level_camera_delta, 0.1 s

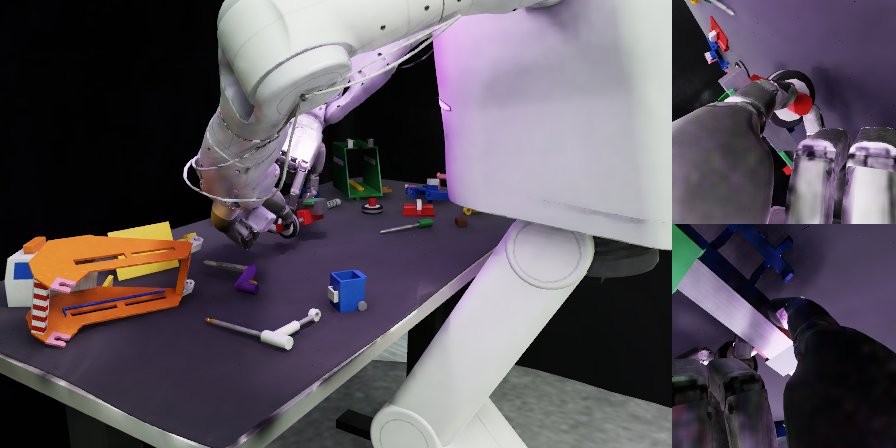R -70 269 1145, -10 99 7, 56 0 83, 24, tips -38 -79 198, -36 -110 197, -18 -75 99, 1 -78 91, 19 -87 80. L -96 291 1057, 62 64 45, -78 40 49, 14, tips -40 85 193, -39 106 194, -17 75 101, 3 76 93, 21 82 84. Camera 338, 0 26 97, 100 0 0

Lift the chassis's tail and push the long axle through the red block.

R500500500500500500476t500500500i500500500 L502500502500500500486t500500500i500500500
